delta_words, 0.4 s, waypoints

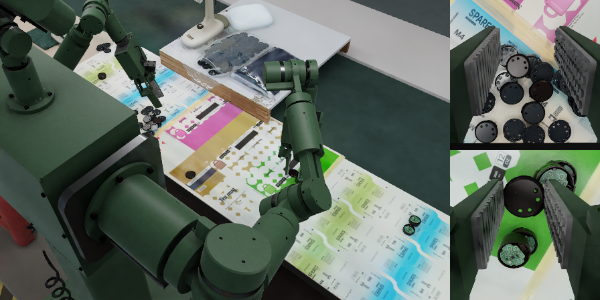R 195 963 802, 0 100 0, 97 0 -26, 28. L -206 912 1045, 34 94 0, 0 0 -100, 37. Camera 1022, 0 74 67, 100 0 0

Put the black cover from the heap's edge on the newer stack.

R right 24 down 14 near 1 tipaway 0 close 4 L right 0 tipaway 0 open 1
